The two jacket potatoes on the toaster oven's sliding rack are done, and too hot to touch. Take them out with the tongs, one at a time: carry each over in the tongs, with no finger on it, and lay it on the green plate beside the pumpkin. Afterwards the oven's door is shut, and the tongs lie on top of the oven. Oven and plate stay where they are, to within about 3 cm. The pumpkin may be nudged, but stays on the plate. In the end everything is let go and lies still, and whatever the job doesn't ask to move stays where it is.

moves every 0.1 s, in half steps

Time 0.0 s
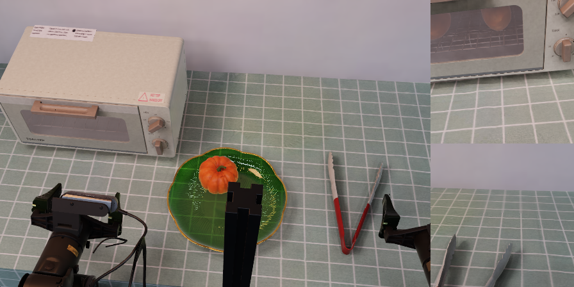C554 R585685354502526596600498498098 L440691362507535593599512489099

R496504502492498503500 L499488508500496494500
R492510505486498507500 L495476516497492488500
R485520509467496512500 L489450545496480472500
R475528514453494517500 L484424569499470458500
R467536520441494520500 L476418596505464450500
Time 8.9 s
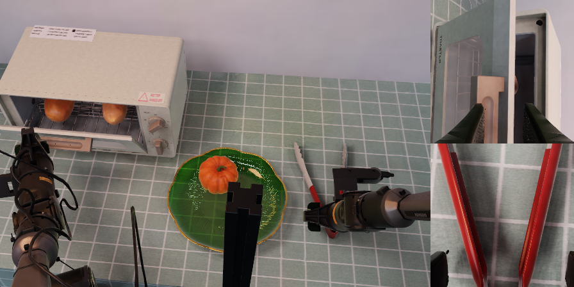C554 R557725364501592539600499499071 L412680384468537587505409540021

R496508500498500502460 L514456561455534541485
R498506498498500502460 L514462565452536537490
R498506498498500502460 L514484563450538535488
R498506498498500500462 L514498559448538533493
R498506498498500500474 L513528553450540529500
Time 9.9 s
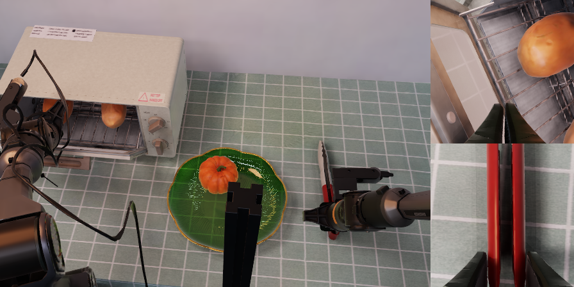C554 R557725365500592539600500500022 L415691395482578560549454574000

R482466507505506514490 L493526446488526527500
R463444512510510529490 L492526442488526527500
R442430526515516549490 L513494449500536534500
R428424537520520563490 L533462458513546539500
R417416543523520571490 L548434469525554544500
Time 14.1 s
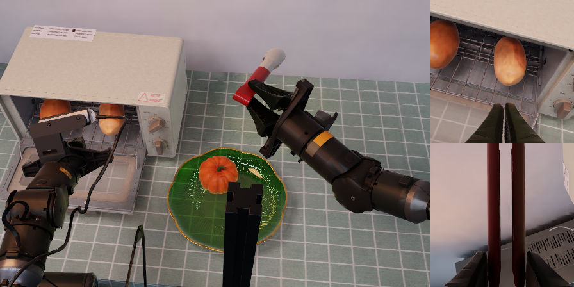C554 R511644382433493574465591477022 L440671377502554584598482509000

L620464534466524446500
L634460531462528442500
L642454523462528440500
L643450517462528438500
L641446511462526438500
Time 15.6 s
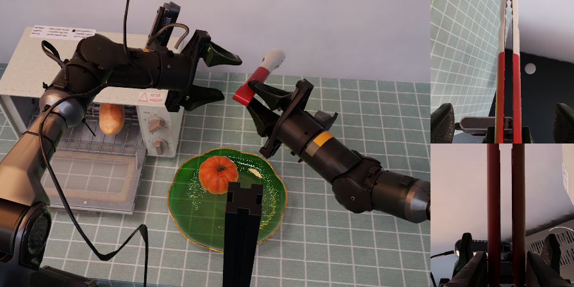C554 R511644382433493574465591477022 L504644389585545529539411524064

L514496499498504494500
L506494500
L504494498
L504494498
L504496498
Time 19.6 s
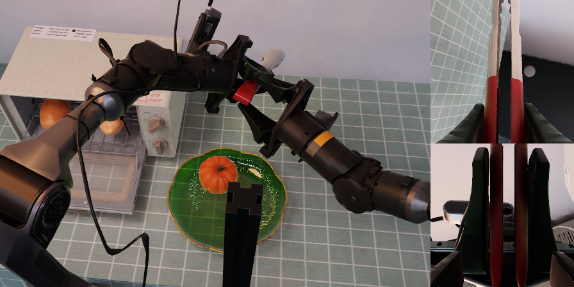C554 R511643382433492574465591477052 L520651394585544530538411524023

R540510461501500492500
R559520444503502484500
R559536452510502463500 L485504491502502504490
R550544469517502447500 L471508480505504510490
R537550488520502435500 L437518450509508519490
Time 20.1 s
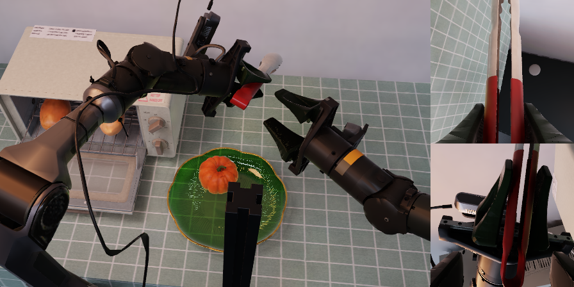C554 R521645373433498574481597485052 L517653392583547528542412523023

R532548498521502428500 L405522428514510529490
R532548502521500426500 L388530409516510535490
R536546504519500427500 L382538403517510539490
R542540501519498429500 L381548401517510541490
R546536499519496429500 L381554401517510543490
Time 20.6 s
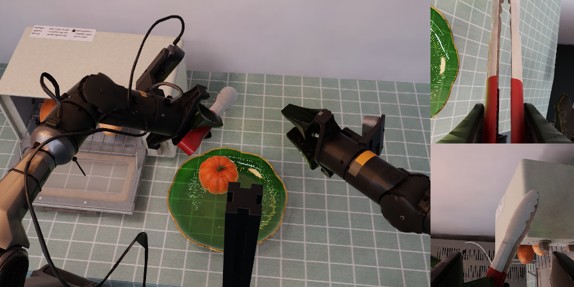C554 R528654373437519575528596499052 L495660373572564527564424511023

R550536497519494429500 L384560405517508545490
R552536497519494427500 L386562409519506547490
R556536494517492427500 L391566425519504547490
R560536494517490427500 L394566439519502547490
R562534494517488429494 L396568467519496549490
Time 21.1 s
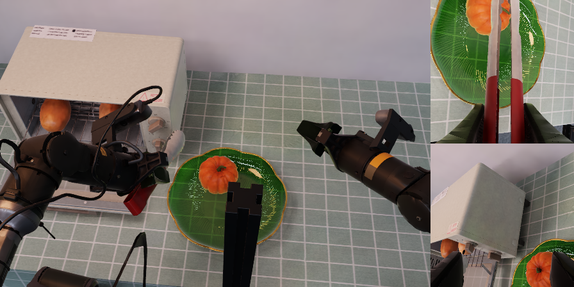C554 R538661372447538576569571514051 L472673356550580533585447499023

R560532492518486431494 L397566489519492549490
R558530492516484433482 L399558513521488549490
R558530492516484431485 L402548532525486546490
R558528492514484433476 L405538548529488546490
R560528492512486435483 L407532556533488546490
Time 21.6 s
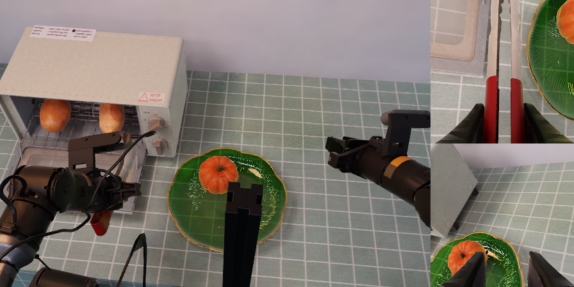C554 R549666371458551575590532529021 L453686357519587545598480498023

R554524493510486441483 L421520553531492540490
R548520493509488447490 L435510550530494532490
R536516494506492462489 L458500539523498523490
R528514496502494472495 L474496530519498515490
R520510497501498484500 L485494519512498507536
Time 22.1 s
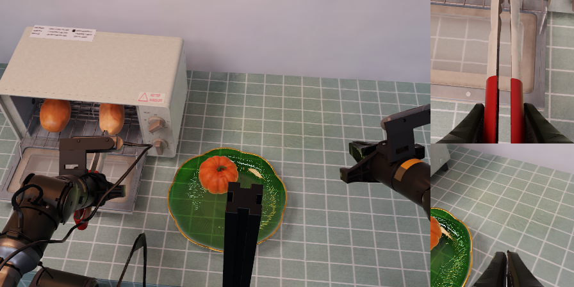C554 R556669370467556576593503537000 L442689364501583556600500499026

R514510497499500490500 L495492514508498501536
R508508495 L501492510508498497529
R506508496 L501492510508500497509
R506508496 L501492510506500498500
R506510496 L503492510506500500500
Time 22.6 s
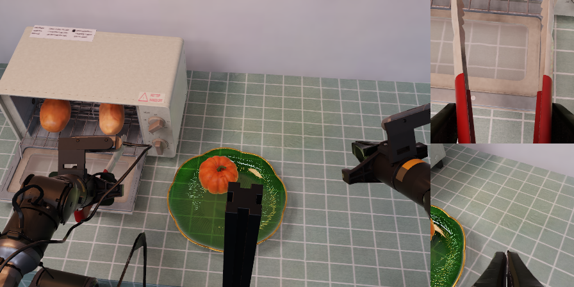C554 R557669370469556577593500537000 L441689364500582557600501499058

R504508496 L503494508
R504508498 L502496506
R502506498 L500496504
R502504500
hold
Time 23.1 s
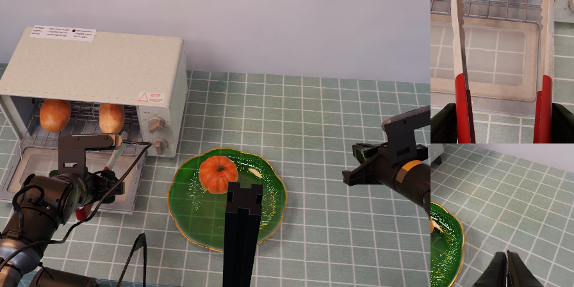C554 R558670370469557576593501537000 L441688365500581559600500499058

hold
hold
L501504512500498500500
L504510524498496500500
L507518548496494498500
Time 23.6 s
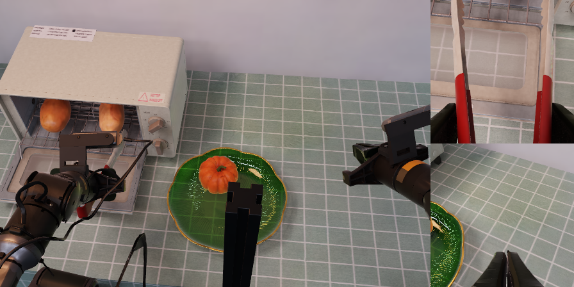C554 R558670370470557576593500537000 L442689367499581559600500501058

L510524563494494498500
L513524573496494498500
L511520575498492500500
L508512570500492500500
L506506566500494500500
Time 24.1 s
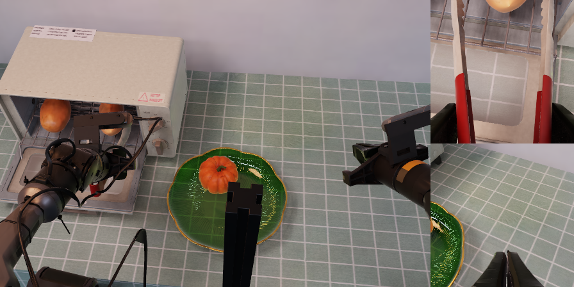C554 R558670370469557576593500537000 L444695380496584555600501505058

L506504558
L503504554500496500500
L501502540
L498500530
L497500518
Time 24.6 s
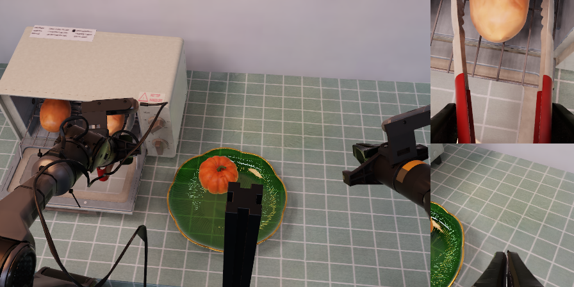C554 R558670370469557576593500537000 L445696388496584554600501506058

L497500510
L496498506500498500460
L496498506500498500460
L496498506500498500460
L496498506500498500460
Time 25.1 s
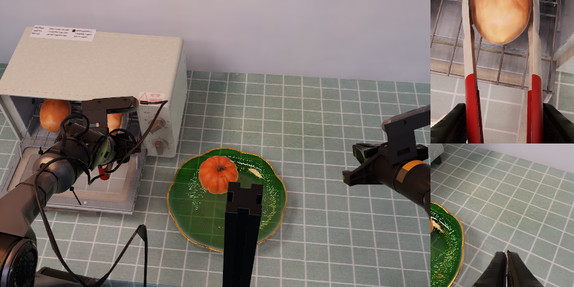C554 R558670370469557576593500537000 L445696389496584554600501507045

L496500504500500500460
L498492502
L500484500
L502478500
L500476496
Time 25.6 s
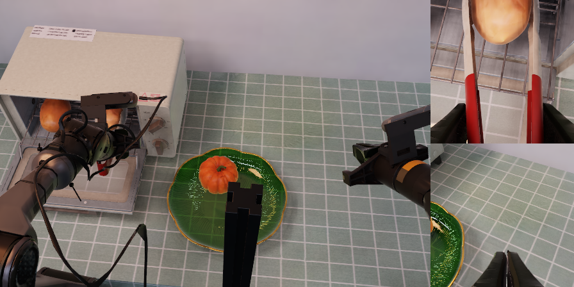C554 R558670370469557576593500537000 L444694390495584555600501507045

L500482494
L500488494
L502494494
L502494494
L502494494
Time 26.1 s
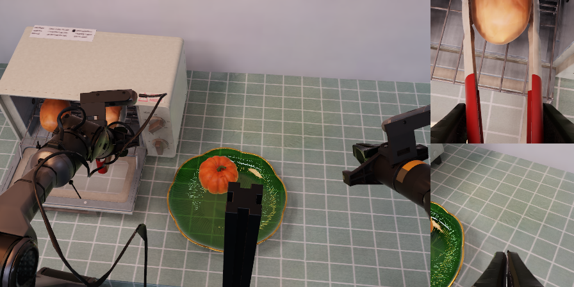C554 R558670370469557576593500537000 L444693390495584554600502506045

L502494494
L500496496
L500498496
hold
hold
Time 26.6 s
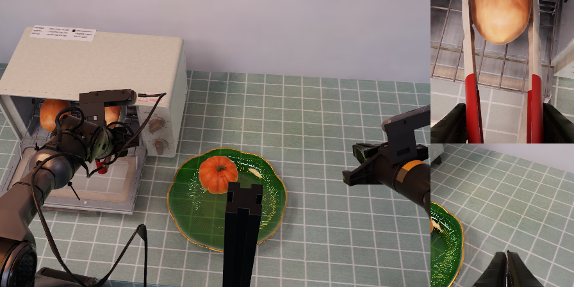C554 R558670370469557576593500537000 L444692389496584554600501507045

hold
hold
L499500490
L499498478
L499496448500502500490
L497500422498504500490
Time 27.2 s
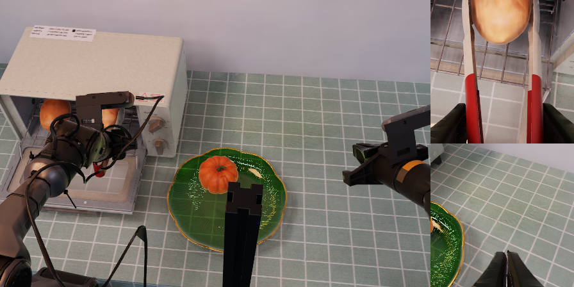C554 R558670370469557576593500537000 L444690385496583556600501506045

L499504398
L503506388498502500490
L493506384504496502490
L479504385512494503490
L496508408508508503490
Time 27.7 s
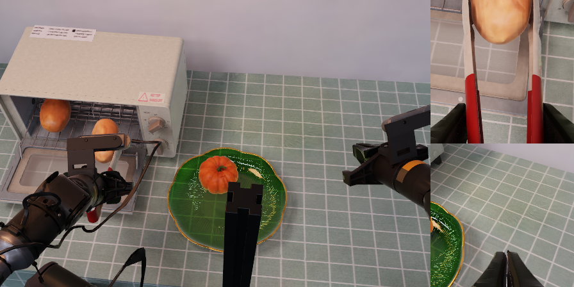C554 R558670370469557576593500537000 L445688363499580560600499503045

L522510432500522502490
L547512453490532505490
L562514462484534505490
L572512463482536505490
L584510461482538507490
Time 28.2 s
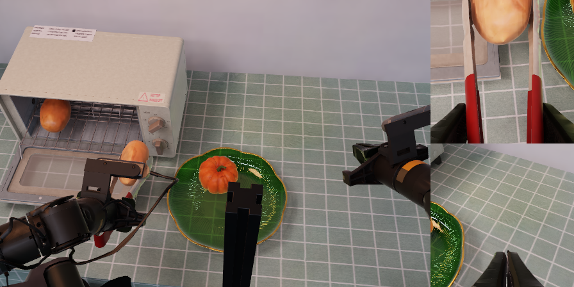C554 R558670370469557576593500537000 L456690352512584553598499479045

L600508460486542507490
L608506463490542507490
L613504479498538502490
L620502490506534498490
L622512502510530493490
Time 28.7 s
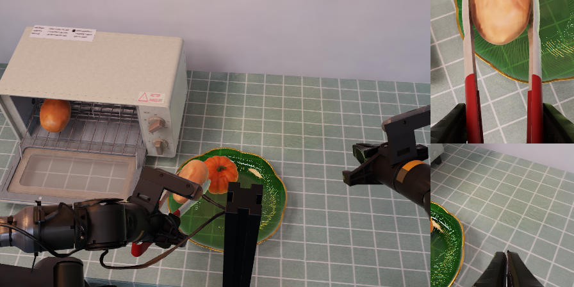C554 R558670370469557576593500537000 L477691347523586545588500453045

L623520508512524493490
L607530511510520495490
L593534508508516495490
L564530504506514498490
L546522501504510498490
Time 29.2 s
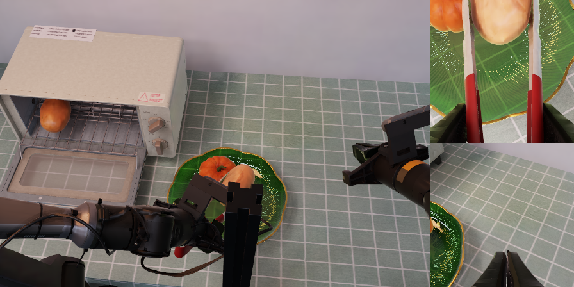C554 R558670370469557576593500537000 L494697348529584546583502444045

L528512500502506500490
L516508501
L510506501
L506504502
L506504502
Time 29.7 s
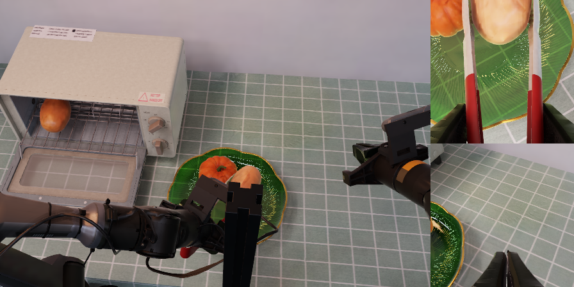C554 R558670370469557576593500537000 L496698348531584545582501442045

L506504502
L506504502
L504502500
hold
hold
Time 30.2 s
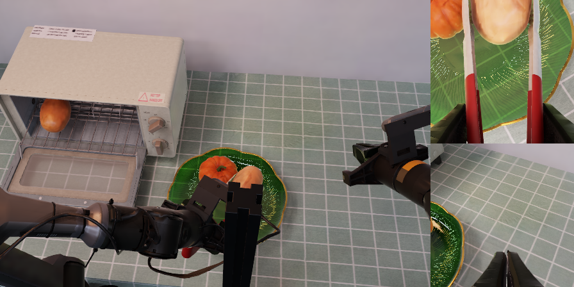C554 R558670370469557576593500537000 L497698348531583546581502442045

hold
L506514504
L510526507502498498490
L517548509
L515566509
